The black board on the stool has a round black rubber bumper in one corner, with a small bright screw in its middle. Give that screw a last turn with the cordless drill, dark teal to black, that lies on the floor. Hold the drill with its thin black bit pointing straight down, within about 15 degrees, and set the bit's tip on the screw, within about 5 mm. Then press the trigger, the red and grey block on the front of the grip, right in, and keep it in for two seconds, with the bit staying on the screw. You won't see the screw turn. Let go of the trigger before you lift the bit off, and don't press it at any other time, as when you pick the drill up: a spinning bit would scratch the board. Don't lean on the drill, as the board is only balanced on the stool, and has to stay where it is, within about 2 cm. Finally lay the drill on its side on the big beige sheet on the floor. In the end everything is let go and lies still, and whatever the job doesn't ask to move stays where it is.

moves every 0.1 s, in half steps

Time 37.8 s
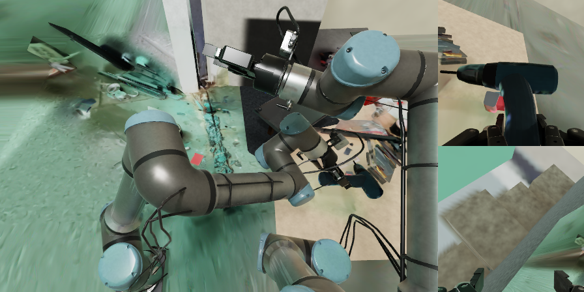C555 R490575364409490540521572566087 L607686337569566469498459409042

L499536506501514498490
L500546509500516500490
L501540507500514500490
L501542507500514500490
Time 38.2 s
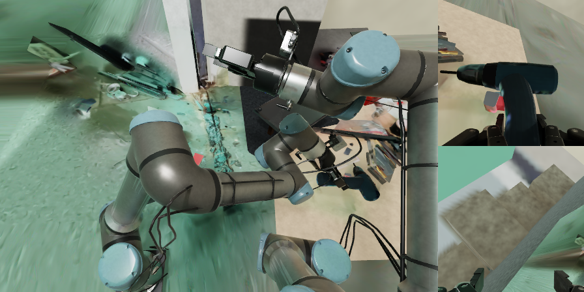C555 R490575364409490540521572566087 L607689338567565465493459409042

L501544507502514501490
L501546507502514501490
L501550507502514501490
L501552507503514499490
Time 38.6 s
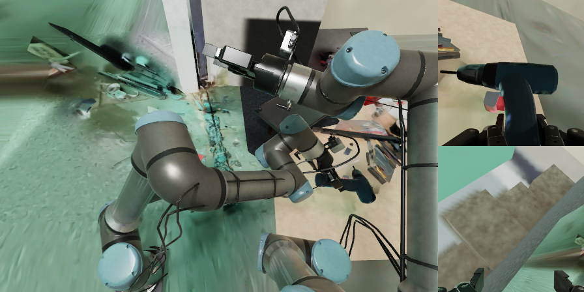C555 R490575364409490540521572566087 L607695338565566462487460409042

L502546505501512498490
L500546504501512498490
L500546504500514500490
L501548507500514500490
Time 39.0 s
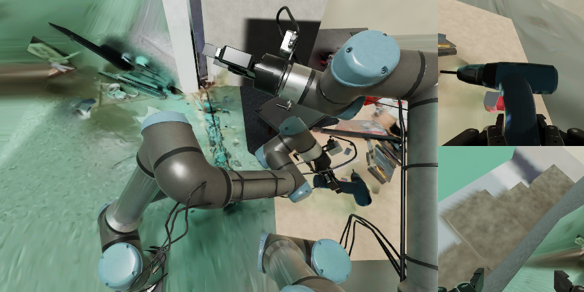C555 R490575364409490540521572566087 L607700339563566459483461410042

L501550507500514500490
L501552507500514500490
L501546507500512500490
L499546506502512501490
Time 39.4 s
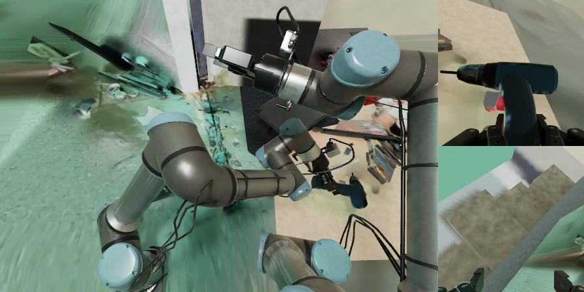C555 R490575364409490540521572566087 L607706339561566455477461411042

L499546506502514501490
L499550506503514499490
L499552506501514498490
L499552506501514498490
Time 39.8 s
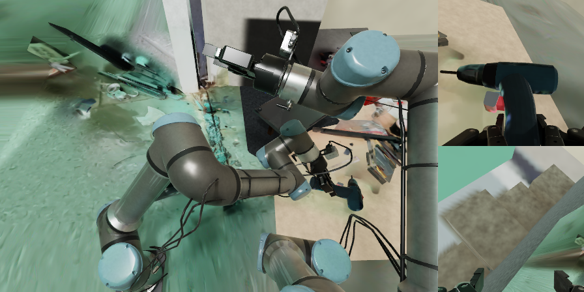C555 R490575364409490540521572566087 L607711340558566453472462412042

L499546506500512500490
L501546507503514499490
L501546507503514499490
L501550507505514498490
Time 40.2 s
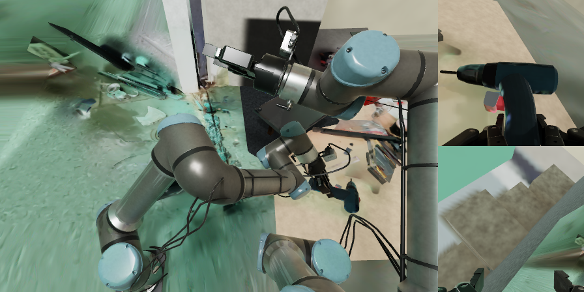C555 R490575364409490540521572566087 L607716341556566450466463413042

L499552506505514498490
L499550506505514498490
L500550504511512492490
L500550504517512488490
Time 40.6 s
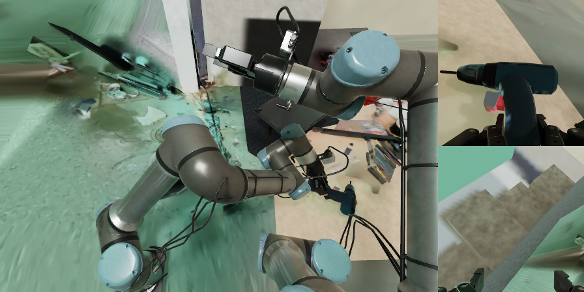C555 R490575364409490540521572566087 L607721341554567449462465414042

L502548505521510486490
L500552504526508484490
L501554503529506483490
L499546502525504486490
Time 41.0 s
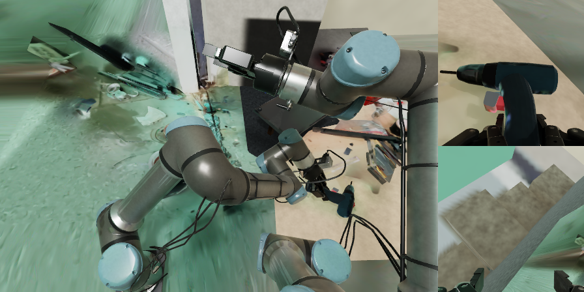C555 R490575364409490540521572566087 L607727342557568454456478413042

L499546502525502486490
L499546502523502485490
L500544500522500486490
L500544500522500486490
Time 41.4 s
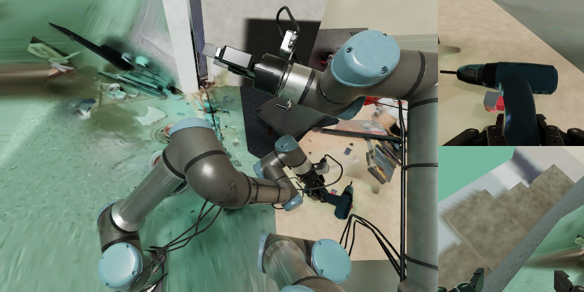C555 R490575364409490540521572566087 L607731342561569460454488412042

L500538500520500487490
L500534500516500490490
L500528500512500493490
L500522500510500494490
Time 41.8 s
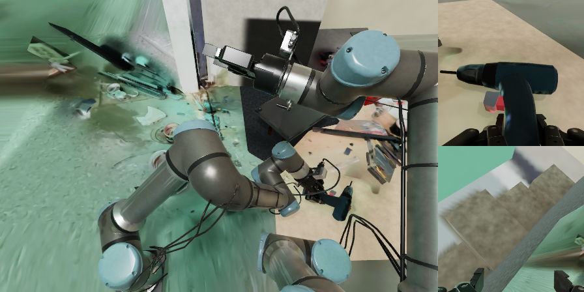C555 R490575364409490540521572566087 L607735342564568466454498411042

L500516500506500496540
L500512500504502497540
L498510499503502499540
L498508499500500500540
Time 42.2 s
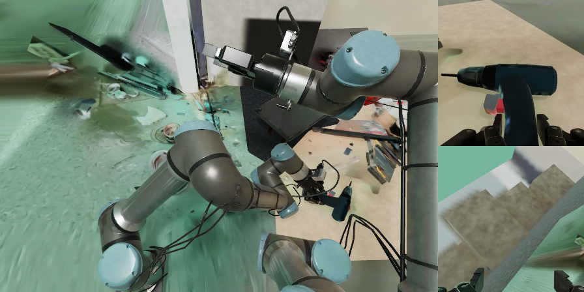C555 R490575364409490540521572566087 L607736342566568467454501411054

L498508499499500502540
L498508499499500502526
L498506499499500502512
L498504499499500502507
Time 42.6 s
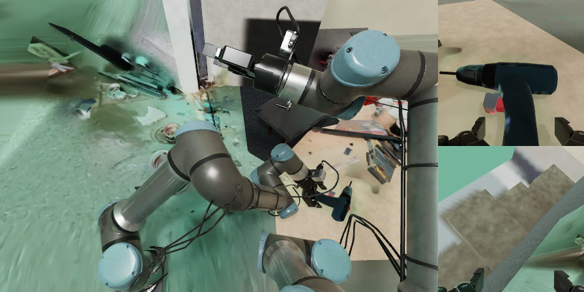C555 R490575364409490540521572566087 L607737342565568467454501411086

hold
hold
hold
hold
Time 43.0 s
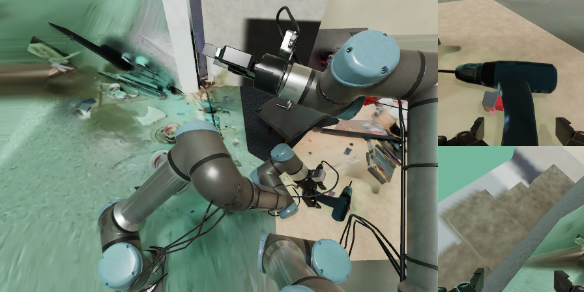C555 R490575364409490540521572566087 L607738342565569467454501411087

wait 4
L496488504
L490480506
L487470509
L481466511
L479462510
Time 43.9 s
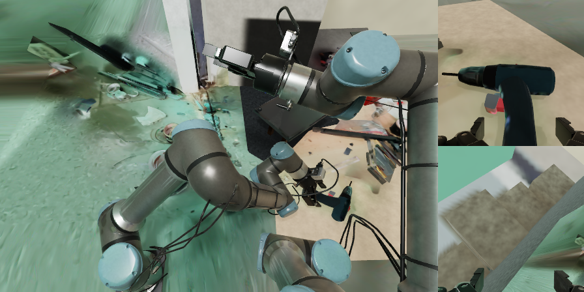C555 R490575364409490540521572566087 L606734343565568467454501411087

L482466509
L482464509
L485462508
L485460508
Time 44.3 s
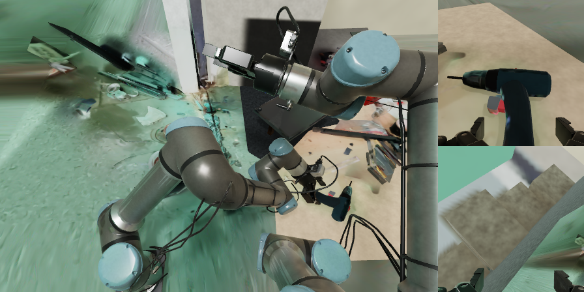C555 R490575364409490540521572566087 L604730344565568467454501411087

L488466507
L488464505
L488462505
L488458505
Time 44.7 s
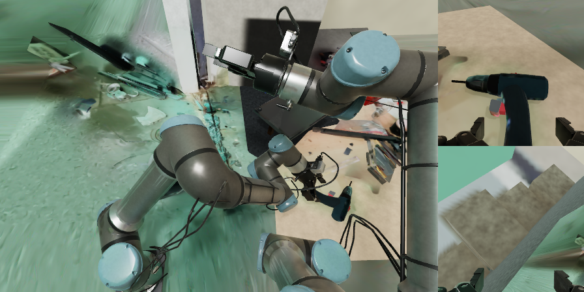C555 R490575364409490540521572566087 L603725344565568467454501411087

L491464505
L491462505
L492460503
L494456504
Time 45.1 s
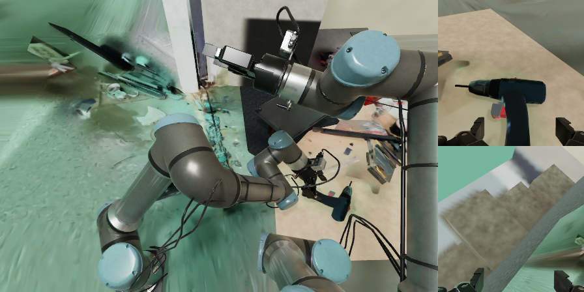C555 R490575364409490540521572566087 L602721345565568467454501411087

L495462502
L495464502
L496462503
L497472501
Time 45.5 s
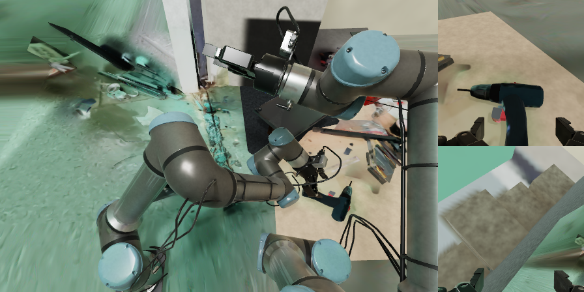C555 R490575364409490540521572566087 L602716345565568467454501411087

L499478502
L499488502
L499492502
L499496502
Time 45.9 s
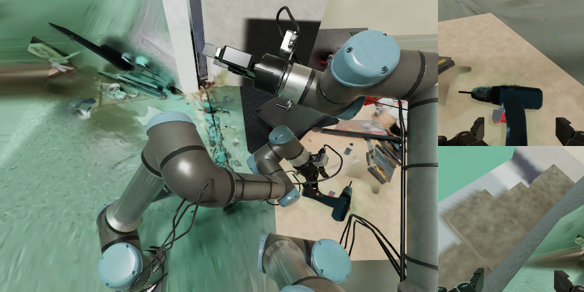C555 R490575364409490540521572566087 L602714345565568467454501411087

hold
hold
hold
hold
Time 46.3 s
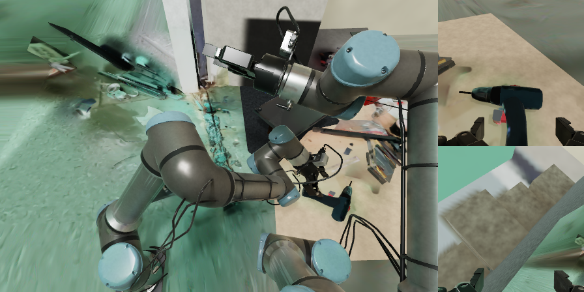C555 R490575364409490540521572566087 L601714345565568467454501411087

hold
hold
hold
hold
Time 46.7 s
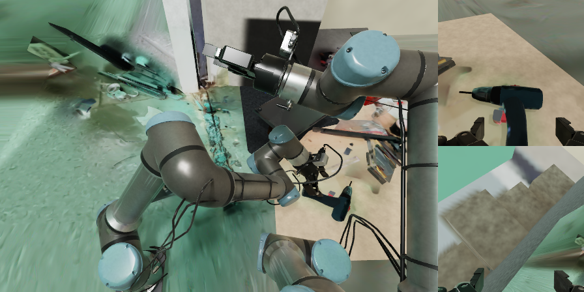C555 R490575364409490540521572566087 L601714345565568467454501411087

hold
hold
hold
hold
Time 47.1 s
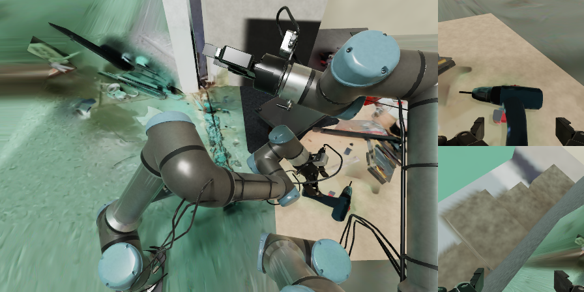C555 R490575364409490540521572566087 L601714345565568467454501411087

done
